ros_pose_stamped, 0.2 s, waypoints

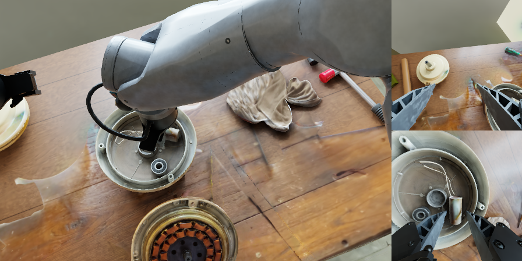R 455 -49 117, 14 -11 -98, 76 -62 17, 38. L 551 184 246, 52 -11 -84, -17 -98 3, 83. Camera 103 40 791, 43 -19 -88, -40 -91 0
right_pose: {position: {x: 0.4549, y: -0.0491, z: 0.1175}, orientation: {x: 0.900, y: 0.427, z: 0.038, w: 0.079}}
right_gripper: {position: 0.0385}
left_pose: {position: {x: 0.5509, y: 0.1835, z: 0.2461}, orientation: {x: 0.957, y: -0.079, z: 0.277, w: 0.037}}
left_gripper: {position: 0.0826}

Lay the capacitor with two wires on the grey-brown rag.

right_pose: {position: {x: 0.4544, y: -0.0487, z: 0.1046}, orientation: {x: 0.900, y: 0.427, z: 0.037, w: 0.078}}
right_gripper: {position: 0.0354}
